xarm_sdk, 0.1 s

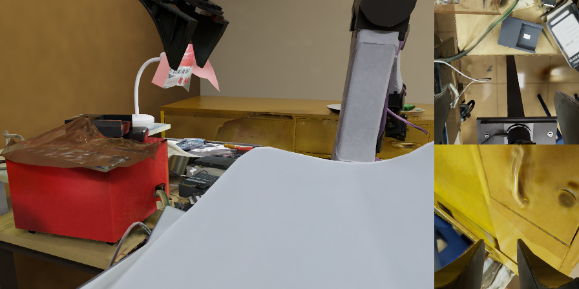R -122 -693 29, -8 -76 -65, -4 -65 76, 26. L 271 248 314, 47 -1 -88, -1 -100 1, 87. Camera 1 770 321, 37 -90 -24, -92 -39 0
right.set_servo_cartesian([-122.0, -693.3, 28.9, 130.5, 1.5, -5.0])
right.set_gripper_position(256)
left.set_servo_cartesian([270.9, 247.8, 314.5, 179.1, -28.1, 0.1])
left.set_gripper_position(850)

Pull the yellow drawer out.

right.set_servo_cartesian([-123.1, -703.4, 36.3, 129.0, 1.5, -3.9])
right.set_gripper_position(255)
